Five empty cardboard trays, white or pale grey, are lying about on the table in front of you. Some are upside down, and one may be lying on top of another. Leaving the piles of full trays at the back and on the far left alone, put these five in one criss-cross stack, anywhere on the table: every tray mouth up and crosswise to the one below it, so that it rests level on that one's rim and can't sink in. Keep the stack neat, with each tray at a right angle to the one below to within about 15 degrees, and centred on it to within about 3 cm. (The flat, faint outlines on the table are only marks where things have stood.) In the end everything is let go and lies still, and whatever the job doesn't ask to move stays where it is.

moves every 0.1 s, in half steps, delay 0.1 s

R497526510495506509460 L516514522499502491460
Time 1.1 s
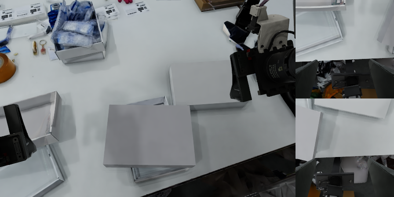C561 R558597310488587549597499525087 L425599274489588545596498527087

R496552518492512518460 L532530544495502484460
R491564520490514524460 L540538557493504477460
R488562517490516530460 L546542566495502471460
R484556518491516533461 L551538569497502470461
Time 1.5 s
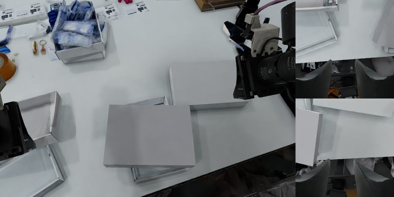C561 R558606313486588545598506520029 L428604279496591541597493525029

R483556520491516535481 L557536571500502468481
R483538513493512527500 L546524553500502475500
R483542513491512527500 L544522552500502475500
R483550520491514529500 L548522560501502473500
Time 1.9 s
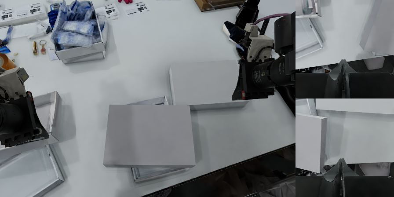C561 R557615315478588542598518512000 L434612288508593537595482525000

R486564523487518532500 L554528572501502471500
R486548517489514528500 L543516561504502476500
R485548514489514528500 L546512559504502476500
R485548520492514531500 L548510566504502474500
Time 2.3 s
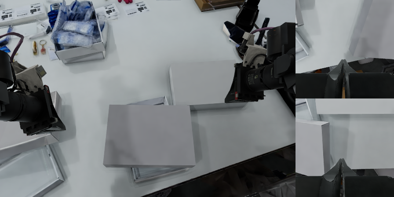C561 R556625318472588539595530503000 L441619296519593532593472525000

R484562522489516534500 L555520577504504470500
R485548514489514528500 L544516559502502475500
R484546511489514528500 L545518557502502473500
R484546518491514529500 L547516562505502472500
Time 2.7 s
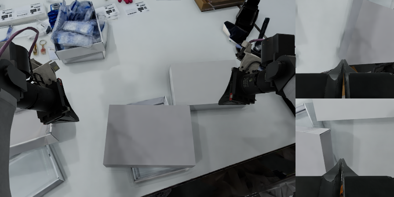C561 R555634321464586537591540495000 L446624304530591529589462526000

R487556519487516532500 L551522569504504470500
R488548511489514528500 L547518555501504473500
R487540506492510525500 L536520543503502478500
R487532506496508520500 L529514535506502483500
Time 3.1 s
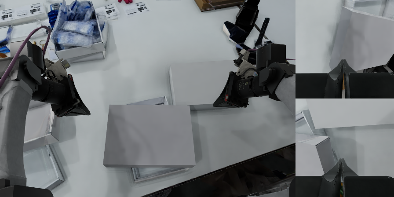C561 R555643324458583536586549486000 L452631312540588527584453526000

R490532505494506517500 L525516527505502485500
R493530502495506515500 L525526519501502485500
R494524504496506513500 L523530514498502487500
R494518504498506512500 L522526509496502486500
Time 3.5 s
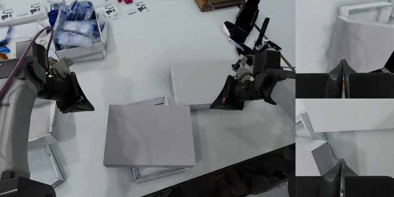C561 R554649325455582535583553482000 L454633316544585530582449525000

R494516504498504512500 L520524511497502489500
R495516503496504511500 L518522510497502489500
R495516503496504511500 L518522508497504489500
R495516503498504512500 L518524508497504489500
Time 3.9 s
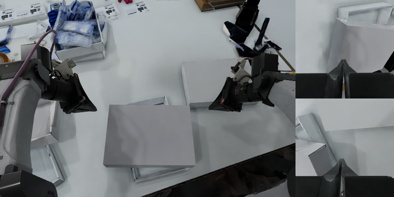C561 R554651325453581535581555480000 L455636317546584529581447525000

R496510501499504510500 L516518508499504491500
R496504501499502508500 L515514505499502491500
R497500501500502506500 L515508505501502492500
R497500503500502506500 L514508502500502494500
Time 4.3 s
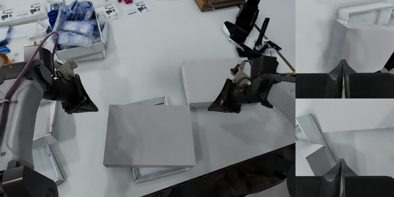C561 R553653325452581535580556479000 L455638318547584528580446525000

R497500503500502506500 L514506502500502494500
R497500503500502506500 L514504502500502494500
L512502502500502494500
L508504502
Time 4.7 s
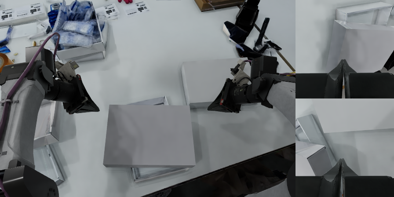C561 R553653325451580535579558479000 L456638318549583528580445525000

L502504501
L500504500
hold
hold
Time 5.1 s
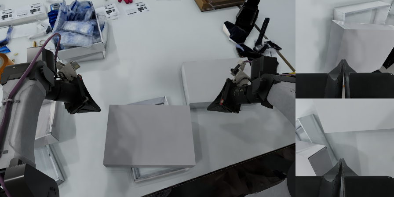C561 R553653325450579535578559478000 L457638318550582527579443524000

hold
R529502507
R558504515
R560500517
R549512524509494497500
R538530525512490496500
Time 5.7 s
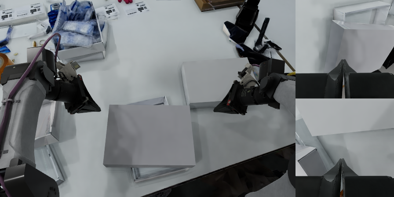C561 R561657325450580533576559472000 L457638318550582527579443524000

R527526521509490497500
R515538513508492496500
R506544513509492497500
R501546504507494498500
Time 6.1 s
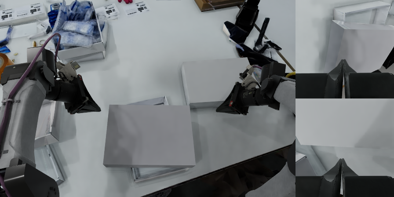C561 R565663329451579536577559476000 L457638318550582527579443524000

R497546491500494500500
R484524511
R474506536
R477498532
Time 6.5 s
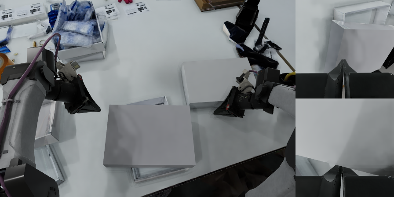C561 R564670329450579535577559476000 L457638318550582527579443524000

R473490544
R474490548
R472490552
R479494537
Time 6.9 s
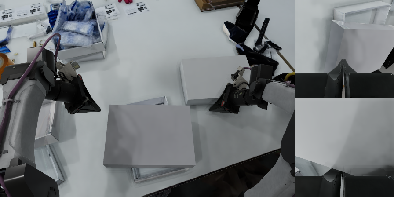C561 R560670333449578535577560478000 L457638318550582527579443524000

R483496532
R487494532
R487494534502500494500
R486496531502498494500
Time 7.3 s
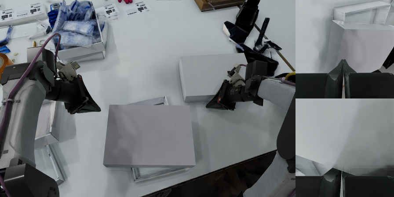C561 R558670337448578535576561477000 L457638318550582527579443524000

R486498531502498494500
R486498529502498494500
R487498527502500494500
R491500522500500494500
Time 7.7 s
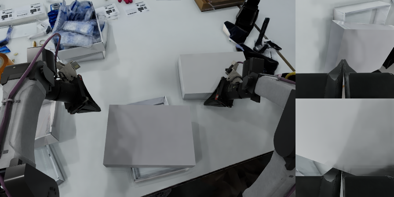C561 R556670339448578535576561478000 L457638318550582527579443524000

R492500518500500494500
R494500517502498494500
R496500513502498494500
R498500514502498494500
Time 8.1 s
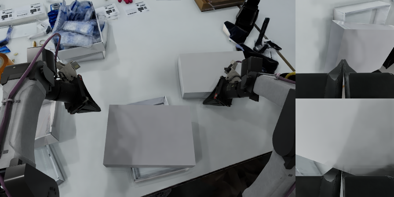C561 R556670340448578535576561477000 L457638318550582527579443524000

R498500514502498494500
R496500511502498494500
R498500506
hold
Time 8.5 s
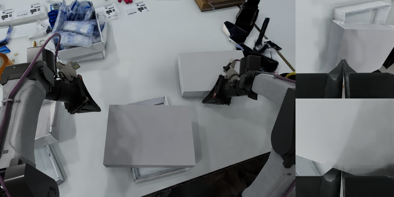C561 R555670341450579535577559478000 L457638318550582527579443524000

hold
hold
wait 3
R508484482499502502500
R516472463
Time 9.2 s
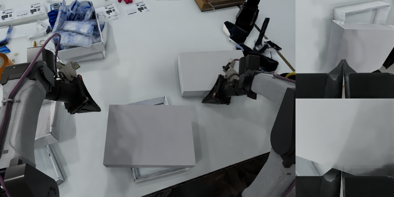C561 R555670342450579535578559478000 L457638318550582527579443524000

R518442470503500503500
R520414485512500502500
R516410503519498500500
R510396509519496500500
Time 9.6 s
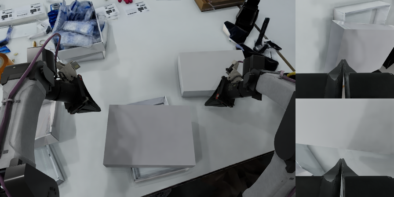C561 R557666337450580532577558474000 L457638318550582527579443524000

R506388506516496501500
R506392506516498501500
R492394491513498500500
R478400472504498499500
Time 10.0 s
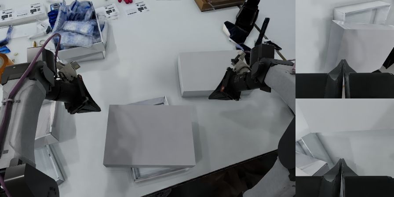C561 R557653337450580533578558475000 L457638318550582527579443524000

R479422474
R472432470503500499500
R463440452496502499500
R461442447496502501500
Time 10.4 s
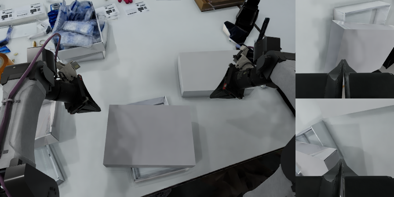C561 R554644332450582530578557474000 L457638318550582527579443524000

R461446447496502501500
R465460446493502502500
R467472447491502501500
R472478451491502501500
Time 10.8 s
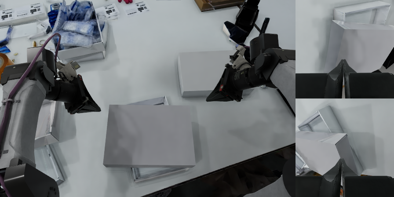C561 R547637326451583526578556472000 L457638318550582527579443524000

R476490456493502502500
R480502464
R483508469496502501500
R485506474
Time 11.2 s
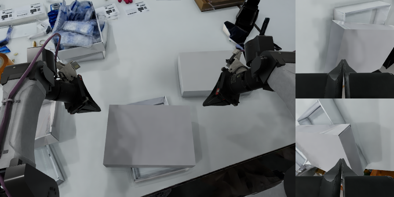C561 R544637321450584522578554469000 L457638318550582527579443524000

R489502477
R489502477499500502500
R489502477
R490502480
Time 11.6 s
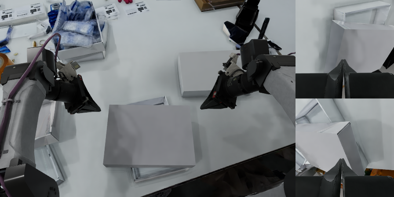C561 R542639319451585520578553468000 L457638318550582527579443524000

R492498480
R495494484
R496492486
R498492487
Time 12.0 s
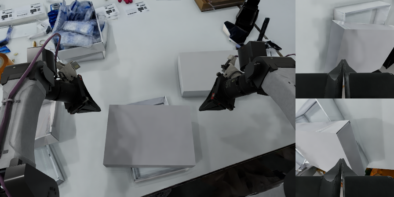C561 R541640318450585519578553468000 L457638318550582527579443524000

R498492487
R497492491
R497496495
R497500497
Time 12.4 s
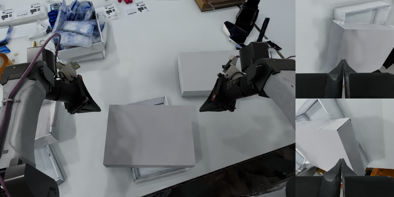C561 R541638317451584521578554468000 L457638318550582527579443524000

hold
hold
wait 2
R499528502 L501526503
R499558504497502501500 L501554504498500499500
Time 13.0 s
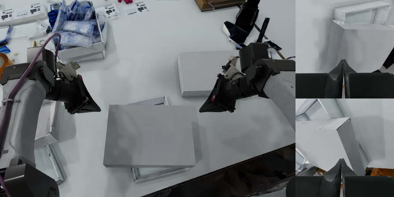C561 R541639317450584522578554469000 L457638319550582528579443524000

R498576499492502499500 L501574496494500500500
R498582493489502501500 L502584486490500499500
R498592493487500500500 L502586486490500499500
R501580490485500499500 L504572487492500498500
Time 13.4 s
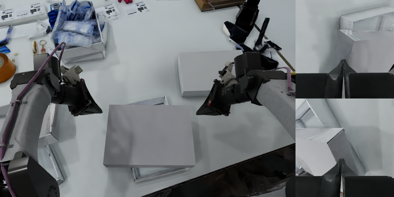C561 R541649318450583524578555470000 L456648320550582529579443523000

R501564490487500500500 L505560485492500498500
R478534495494500500500 L528520486496502499500
R457516496496498501500 L551486487503502499500
R461510496 L550478489
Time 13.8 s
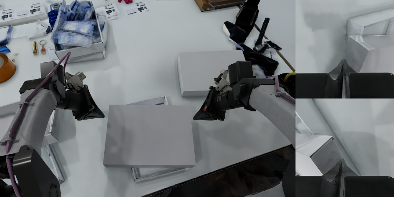C561 R538656317450584522578555469000 L458655320550582528579444523000

R466502493494500506500 L556468485501500490500
R462494494493500515500 L563458481500502481500
R455488489494496519500 L572458473495504475500
R449484488495494522500 L582454468493508470500
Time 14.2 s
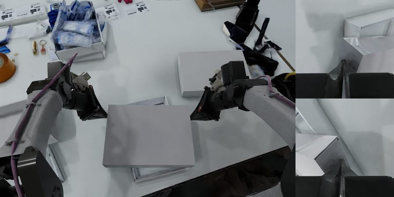C561 R536657317450584521578554469000 L460655320548583528581446524000

R451444495499492523500 L583432466504508470500
R451404501505492523500 L582410468516510470500
R451382503507492523500 L582388468531510468500
R449370513513492525500 L580374474544512468500
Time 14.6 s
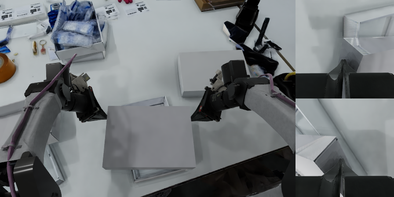C561 R536653316451585520578553467000 L460653318547582532581445522000

R450382505507492523500 L583376466547514465500
R450394498503492524500 L583382460545518464500
R451396496501492523500 L583388453542520461500
R451392496503492524500 L581390451542524461500
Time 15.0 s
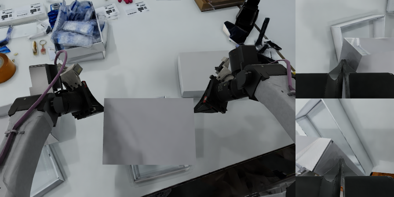C561 R536639317451584523578554469000 L460639320545570555583444505000

R450394498503492524500 L582394449543526464500
R450398498501492523500 L583396445543528466500
R451406501496492524500 L583398445542530468500
R450416505494492523500 L581398445542534469500
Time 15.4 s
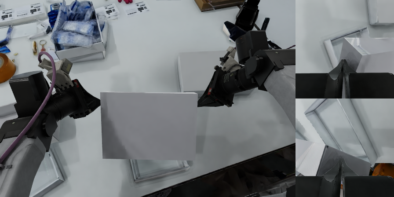C561 R536627317451584523578554469000 L460625320545551573582445488000

R449422507492492525500 L582404443541536471500
R450426505492492525500 L581410438542538474500
R450442505494492523500 L581438438525538475500
R451458503496492524500 L581468438506538475500
